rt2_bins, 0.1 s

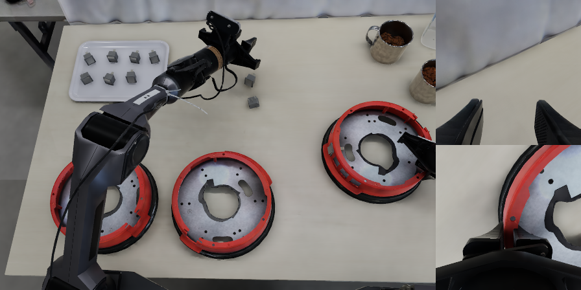R 281 -376 57, -3 -1 -100, 63 78 -3, 9. L 592 20 111, 75 -50 -43, -55 -83 0, 41. Camera 0 1 853, 38 8 -92, 6 -100 -7

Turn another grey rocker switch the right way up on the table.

0 128 128 128 128 128 128 255 122 126 125 128 125 114 148
